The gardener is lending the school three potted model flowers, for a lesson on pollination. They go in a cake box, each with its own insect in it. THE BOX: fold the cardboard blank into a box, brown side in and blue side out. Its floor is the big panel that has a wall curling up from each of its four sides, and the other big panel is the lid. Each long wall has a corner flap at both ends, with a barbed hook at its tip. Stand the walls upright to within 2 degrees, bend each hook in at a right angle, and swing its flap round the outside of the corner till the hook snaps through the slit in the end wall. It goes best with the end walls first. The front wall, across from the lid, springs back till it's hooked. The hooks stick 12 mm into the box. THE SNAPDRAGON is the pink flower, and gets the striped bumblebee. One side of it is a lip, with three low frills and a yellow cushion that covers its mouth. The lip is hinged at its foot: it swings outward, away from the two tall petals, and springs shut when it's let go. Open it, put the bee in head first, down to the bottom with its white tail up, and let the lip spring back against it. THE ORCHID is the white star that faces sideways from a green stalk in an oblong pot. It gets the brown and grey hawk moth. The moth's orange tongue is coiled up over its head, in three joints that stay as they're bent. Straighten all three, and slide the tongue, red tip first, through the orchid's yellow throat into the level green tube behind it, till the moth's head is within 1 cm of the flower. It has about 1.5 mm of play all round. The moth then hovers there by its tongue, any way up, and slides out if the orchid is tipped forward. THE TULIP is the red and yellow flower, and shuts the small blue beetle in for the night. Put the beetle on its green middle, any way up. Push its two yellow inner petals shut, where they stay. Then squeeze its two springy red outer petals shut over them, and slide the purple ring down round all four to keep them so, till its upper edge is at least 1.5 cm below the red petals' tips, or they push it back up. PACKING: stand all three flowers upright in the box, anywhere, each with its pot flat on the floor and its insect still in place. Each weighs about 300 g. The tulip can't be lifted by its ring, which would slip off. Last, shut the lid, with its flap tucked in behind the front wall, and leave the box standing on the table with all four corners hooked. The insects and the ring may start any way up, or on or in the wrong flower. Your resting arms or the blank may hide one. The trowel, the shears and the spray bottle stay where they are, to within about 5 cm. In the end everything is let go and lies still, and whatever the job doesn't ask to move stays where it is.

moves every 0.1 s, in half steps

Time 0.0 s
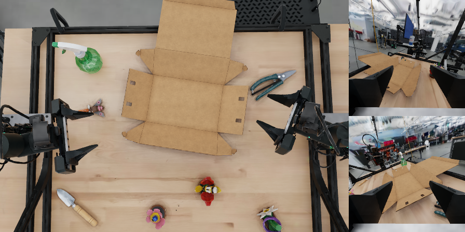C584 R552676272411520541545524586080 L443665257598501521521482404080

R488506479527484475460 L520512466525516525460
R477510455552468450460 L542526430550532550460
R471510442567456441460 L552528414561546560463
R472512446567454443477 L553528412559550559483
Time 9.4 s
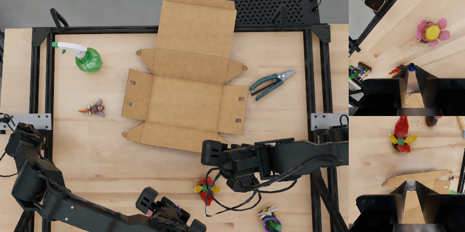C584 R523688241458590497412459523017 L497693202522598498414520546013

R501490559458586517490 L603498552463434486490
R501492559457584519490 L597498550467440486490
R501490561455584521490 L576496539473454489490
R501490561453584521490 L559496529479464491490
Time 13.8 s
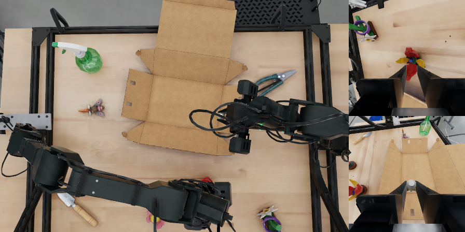C584 R523684268432573511516501599017 L511696211532594488405530488021

L386468440472438531500
L381484436474436531500
L386490440480436530500
L390490441484438530500
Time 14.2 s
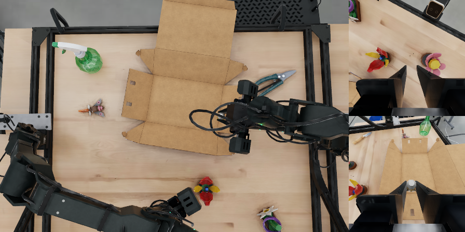C584 R523684268432573511516501599017 L488692198518598487417507444021

L413490454489452523500
L436492464494464517500
L468496484497482508500
L489496495500494502500
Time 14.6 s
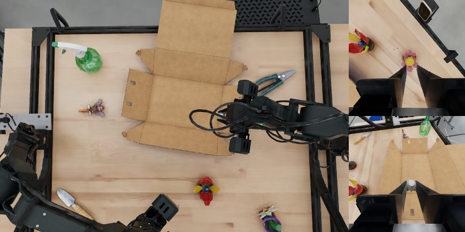C584 R523684268432573511516501599017 L477691192511599487431498427021

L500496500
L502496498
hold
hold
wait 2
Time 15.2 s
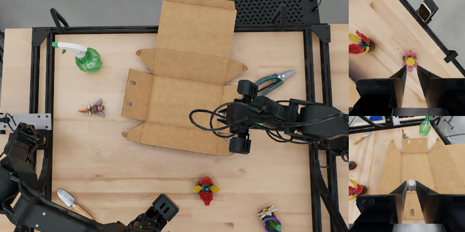C584 R523684268432573511516501599017 L477690192511599487431498427021

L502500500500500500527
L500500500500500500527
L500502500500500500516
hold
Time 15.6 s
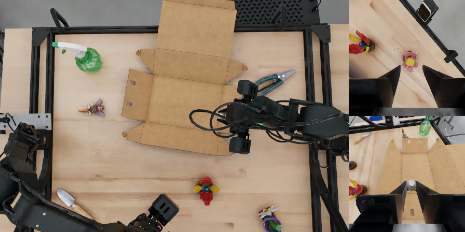C584 R523684268432573511516501599018 L477691192511599487431498427047

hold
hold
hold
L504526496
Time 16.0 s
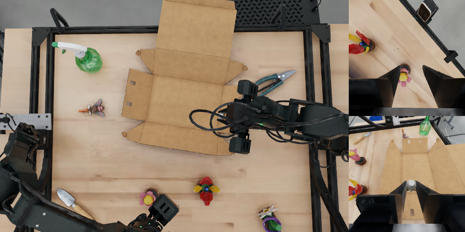C584 R523684268432573511516501599018 L477691192511599487431498427047

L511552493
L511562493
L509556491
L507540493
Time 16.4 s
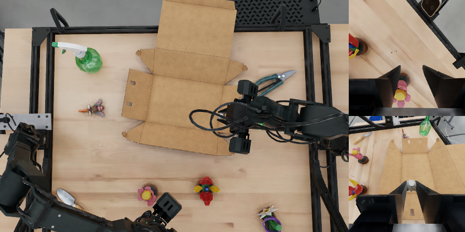C584 R523684268432573511516501599018 L479702191511599487431498428047

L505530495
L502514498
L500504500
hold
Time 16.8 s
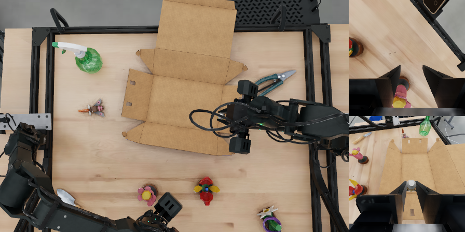C584 R523684268432573511516501599018 L479705190511599487431498428047

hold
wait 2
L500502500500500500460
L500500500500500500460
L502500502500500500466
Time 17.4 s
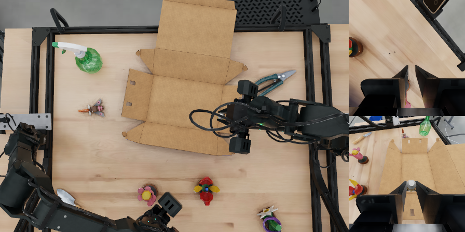C584 R523684268432573511516501599018 L479705191511599487431498428007

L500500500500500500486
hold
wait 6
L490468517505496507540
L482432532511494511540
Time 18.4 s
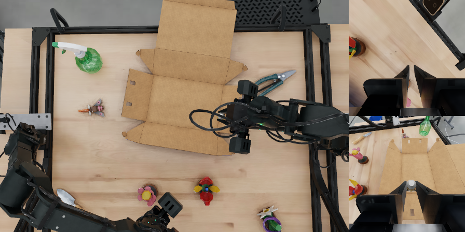C584 R523684268432573511516501599018 L478701192509599489432498427020

L469430555513492514538
L459452572514492516518
L468472565511492513506
L472482553509494511500
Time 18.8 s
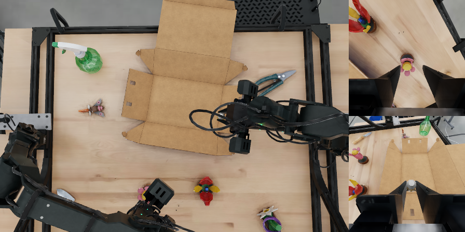C584 R523684268432573511516501599018 L472691205500600498436499423048

L485492528505496505500
L495498509
hold
hold
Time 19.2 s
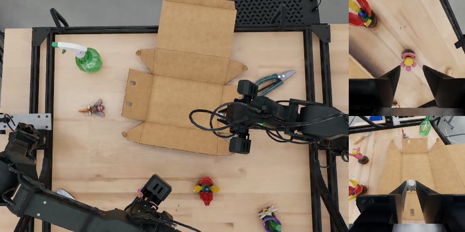C584 R523684268432573511516501599018 L471690206499600500437499423048

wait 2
L505526505
L513552508
L511560505
L504558502
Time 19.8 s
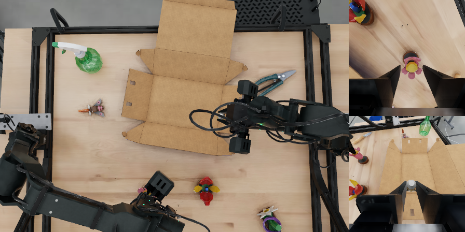C584 R523684268432573511516501599018 L472699208499600500437499422048

L500544500
L502532500
L500516498
L500506500
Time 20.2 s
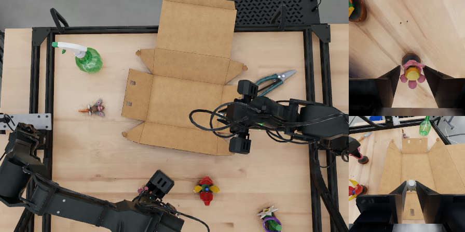C584 R523684268432573511516501599018 L472705208499600500437499422048

hold
hold
hold
L500502500500498500460
L500500500500498500460
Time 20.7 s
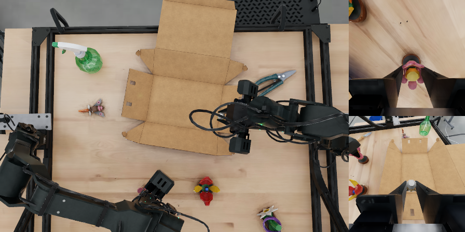C584 R523684268432573511516501599018 L472705208499600500437499422035

L500500500500500502465
L500500500500500500467
L500500500500500500467
L500500502500500500467
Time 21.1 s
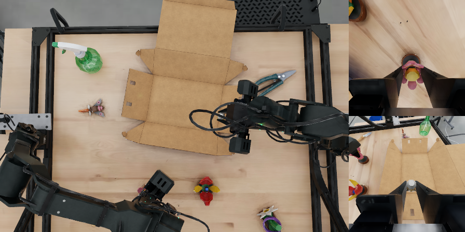C584 R523684268432573511516501599018 L472705208499600500437499422034

hold
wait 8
R541488491499500494490 L500472502500498500490
R583476482496500485490 L499444508
R604470476496500481490 L509418539498486500490
